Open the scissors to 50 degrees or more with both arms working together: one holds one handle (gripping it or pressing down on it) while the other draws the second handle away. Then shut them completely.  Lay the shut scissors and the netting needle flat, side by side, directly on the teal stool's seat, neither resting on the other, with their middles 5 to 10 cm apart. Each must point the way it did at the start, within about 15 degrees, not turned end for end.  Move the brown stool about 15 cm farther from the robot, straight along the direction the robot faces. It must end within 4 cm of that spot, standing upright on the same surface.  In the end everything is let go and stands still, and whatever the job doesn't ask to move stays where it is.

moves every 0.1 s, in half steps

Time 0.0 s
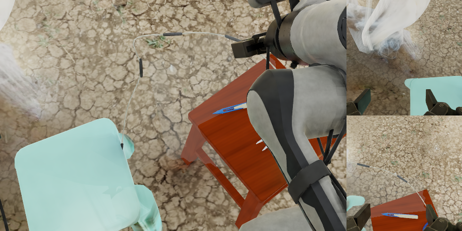C568 R543715375484587547595500532088e575670226 L409716327483588545595502532088e474670189

R506504502495504502460 L525504503500494494460
R514510503492506505460 L551508507501490487460
R521516506486510508460 L579512511499484480460
R527518508482512508460 L599512514500480477460
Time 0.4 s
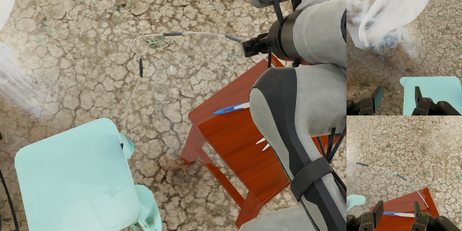C568 R544716375483588545595502531049e575670227 L414718328486589544593497536050e474670189

R530518511479514509467 L608512513499478474464
R525510512485512507474 L583508508501484481474
R525508514485514507490 L581508507501484481489
R525510514482514508500 L587508507502482479500
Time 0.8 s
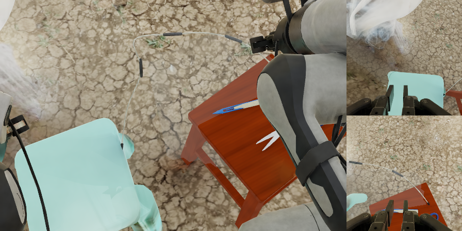C568 R548719376483590540596507526019e575666230 L426720330491590542589488545019e474670189

R527512513479516509500 L600510508500478477500
R522506510484512509500 L580508505500482483500
R521508512484512509500 L582508503498482482500
R520508510483514511500 L586508505499482480500
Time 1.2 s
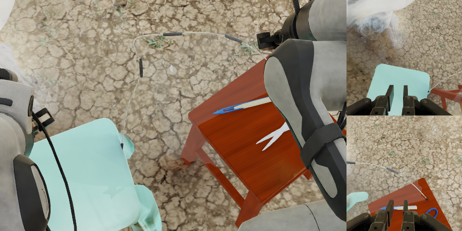C568 R551722377483592535597511520019e574663233 L438722332496591541583480553019e473670189

R522512509481516510500 L598510507498478476500
R518508509484514509500 L577506506498484482500
R520508510484514509500 L581508507496484481500
R520510510482514508500 L587510507495482479500
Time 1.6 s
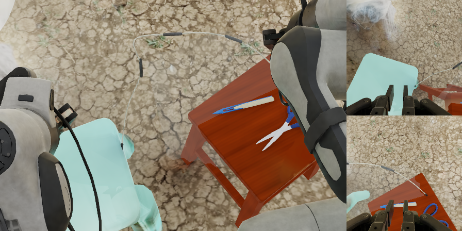C568 R553724377482594530598514515019e573660236 L447723333499592540576475559019e473670189

R522512510479516509500 L600512512495478474500
R518508509484512509500 L579508511494484481500
R517510511484512509500 L583508512494484481500
R520512510482514508500 L588504516495482479500e504482519
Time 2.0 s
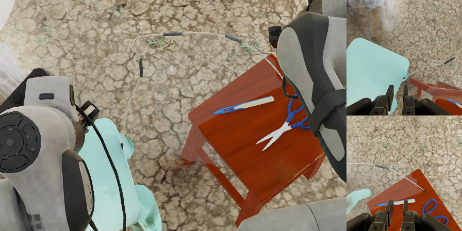C568 R556726378481595525598517509019e572657241 L458726334505592538568469566019e473670189

R522514509479516509500 L602506519494478476500e504480523
R516508508484514509500 L581502518494484483500
R517510511484514509500 L583502519494484483500
R518512509482514508500 L588504521493482478500
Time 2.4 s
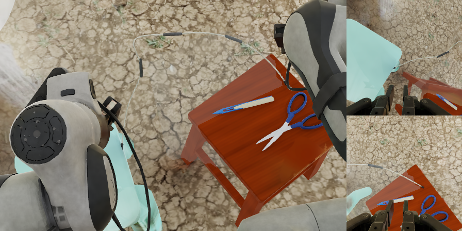C568 R559729378480596518598520501019e571653246 L471728335510593536557465574019e474668191

R521514508480516507500 L603506522493478474500
R516510508485514507500 L583504519494484481500
R516510508483514506500 L584504521494484481500
R514514508483514506500 L590506522495482479500
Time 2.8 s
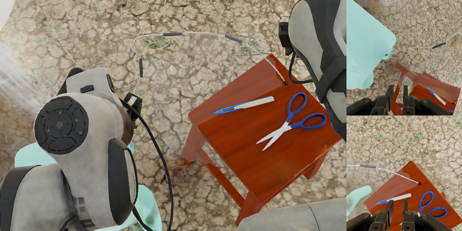C568 R562732378480597512598521494019e570651250 L482730337516593534547463580019e474665194

R517516506480516507500 L602508524494478476500
R514512508485514507500 L582506521494484483500
R514512508483514506500 L586506522492482482500
R515514506483516506500 L592506522491480477500
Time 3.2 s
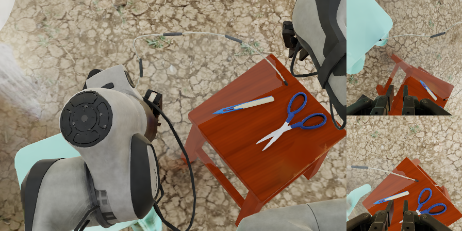C568 R564735379479598507597521489019e570649255 L492732338519592533538462585019e474663197

R516516504480516507500 L604508525492478476500
R513512505485514507500 L582506521494484481500
R512514507483514506500 L585508519492484482500
R511516506483516506500 L590508522491482479500
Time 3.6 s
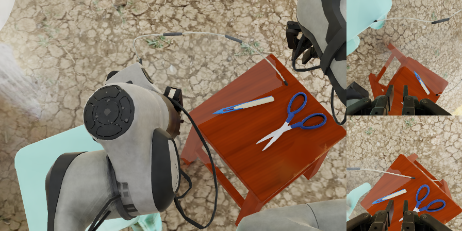C568 R566739378478598501596521481019e569647260 L504735340525592531525463589019e475659202

R511520504481518506500 L605510523490478477500
R509514504485514505500 L584506521493484480500
R511516504483514504500 L586508522491484479500
R509516504483514506500 L588508523489480479500
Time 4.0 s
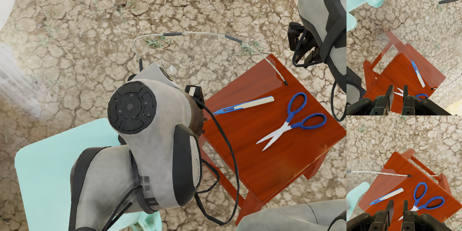C568 R568742378478597495594520474019e568645265 L516737342531591529514465593019e475656207

R510518502481516506500 L600512525488478476500
R507514503485514505500 L581508524490482481500
R507516503483514504500 L583510525490482481500
R506518502481516506500 L586510526488480481500
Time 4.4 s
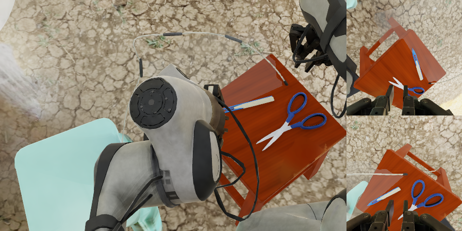C568 R569745377477597489593518468019e568644270 L527740343535589528503470595019e475653214

R506520500479518505500 L598512529487478478500
R505514504483514504500 L581508524490484481500
R505516504483514504500 L583510525488484481500
R504518501483516504500 L586512526487480478500
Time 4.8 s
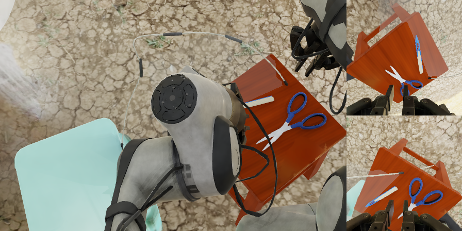C568 R570749376477596483591516461019e567643275 L538743345539588526493475597019e476650221

R503522499481518504500 L599516527484478475500
R502516501486514503500 L581510522488482481500
R500516500484514502500 L585512524486484480500
R500518500481516504500 L589512525485482477500
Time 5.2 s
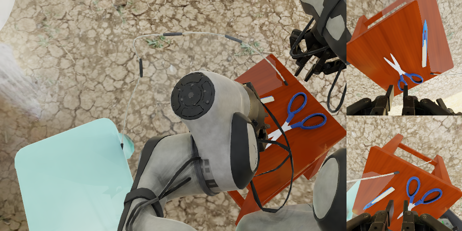C568 R570753375476595478589512456019e567642280 L548747347544587524482482597019e477648231

R499520497480518503500 L601516528484478475500
R500516500484514502500 L581510522487484478500
R499518502484514502500 L586514522483484477500
R498518499482516502500 L571522523484484481500
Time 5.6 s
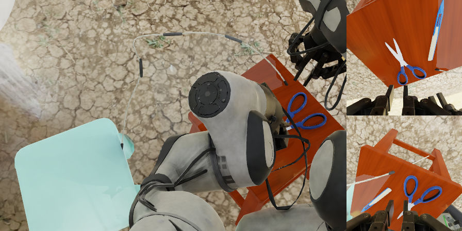C568 R571756374476593472586508450019e566642285 L559751349548585523473489596019e475646243

R497512501486514503500 L569510522486486482500e465494613
R496514500484514502500 L575498522487488478500e499504575
R497508503488512504500 L567488521489490479500
R497504503492510503500 L546488520494492487500
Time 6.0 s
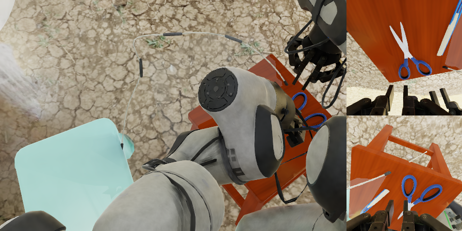C568 R570759373475591468584504447019e566642289 L567753351554581520466500594019e474646255

R497508503490512503500 L552514515498496495500
R494516500486514503500 L563538520
R494520498484514502500 L573552528504500506500
R496518500486512503500 L561558532507500509500
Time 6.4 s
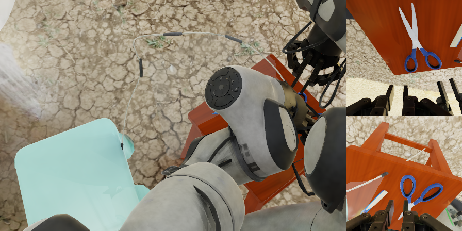C568 R570761372474590465583502444019e565642291 L574753350559579517465505594019e479647255

R495524502489510502500 L549566534508498512500
R495524502492508503500 L537564531507498509500
R495524502495508502500 L532556529506500507500
R494522504499506504500 L528546528505502504500
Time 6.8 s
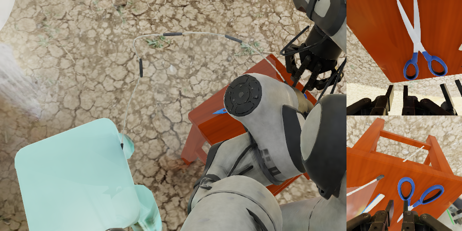C568 R570765371474588461582499442019e565643296 L579763352555581519464502593019e493654252

R495520507501506503500 L525536524
R493518508501506503500 L523528524
R493518506501506503500 L524526522
R492516505503506503500e499502508 L521518519e537526499
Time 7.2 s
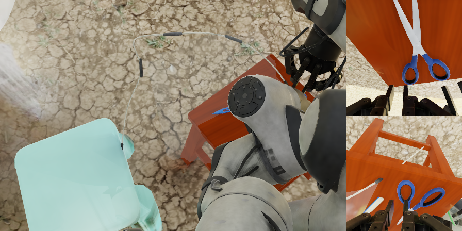C568 R570767371474588461581498442019e565643297 L581766353555581519464502593019e497656252

R492516503503506503500 L521520519
R492514503503506503500e500500504 L519516518e528520506
R490514503503504503500 L519520518
R490512503502504505500e500500504 L516516519e521516512
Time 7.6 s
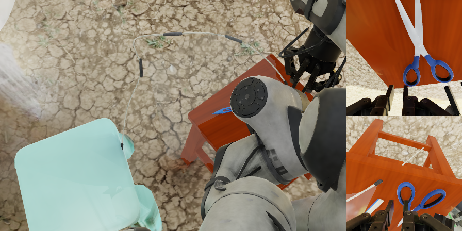C568 R570768371474588461581498442019e565643298 L582768353555581519465503594019e498657253

R490514503502504505500 L516518521
R492514503502504505500 L513514522506500500500
R492512503 L513510522506500500500
R492510503 L512508519508500501500
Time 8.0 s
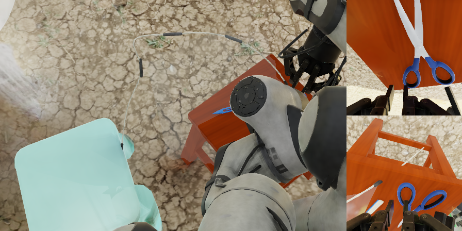C568 R570769371474588461581498441019e565643298 L582769353556581518465503594019e498657254

R492508503 L512506519508498501500
R492508503 L512506519507498503500
R492508503 L512506519506500502500
R495508502 L511508517
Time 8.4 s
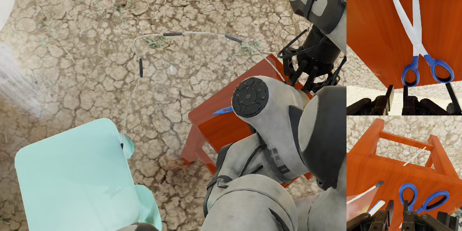C568 R569769371473588462580499440019e565643298 L583769354555581519465502594019e499658254

R497506501 L508508514
L505506508
L503502503
hold
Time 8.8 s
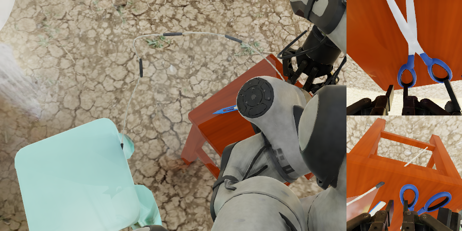C568 R569770371471588462580500440019e565643299 L584770356554581521465499594019e502660254

L499496497
L498494495
L498496495
L500496494
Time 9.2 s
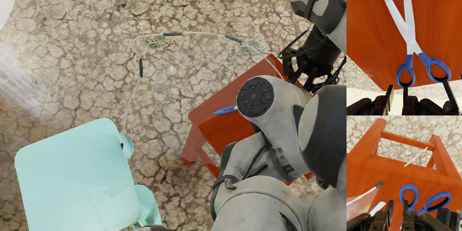C568 R569770371471588462580501440019e565643299 L584770356554581521465499594019e502660254

L500496494
L500496494
L500494496
L500494496
L500494496
L500494496
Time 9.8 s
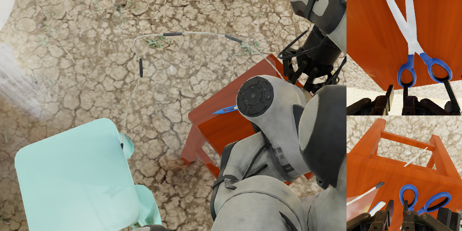C568 R569770371471588462580501440019e565643299 L584770356554581520465500594019e502660254

L497496497
L497498497
L497500497
L495502496
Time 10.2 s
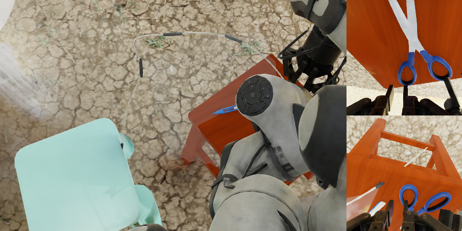C568 R569770371471588462580501440019e565643299 L584769356555581520465500594019e501660254

L495504496
L495504496
Re500500500 L495504496e494496504
R502504501 L495508496
R504508501499502497500 L493510495
R504508501e500500506 L494508498e492494510
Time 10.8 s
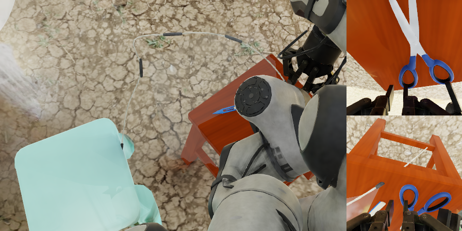C568 R569770371471588463580501440019e565643299 L584771355555581519465501594019e501660255

R504514501 L496510500
R503512499e499502508 L497508501e491494514
R503516499 L499510504
R501514498 L499506504
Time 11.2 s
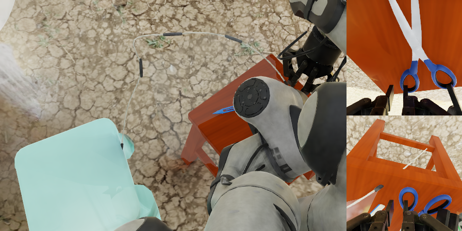C568 R569771372472588462580500440019e565643300 L584772354555581518465502594019e500659256

R501510498e500500504 L498504506e494496511
R499512497 L498506506506498500500
R498508499e499500502 L498504506506498500500e493496512
R498508499e499500502 L499502504e490494515
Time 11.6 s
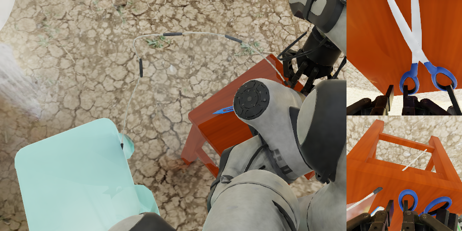C568 R569772372472588462580499440019e565643301 L584773355555581519464502593019e500659257

R499510497 L499506504
R499510497 L499504504
R499508497e499500502 L496504505e493498512
R497506497e500500500 L496502505e490496515
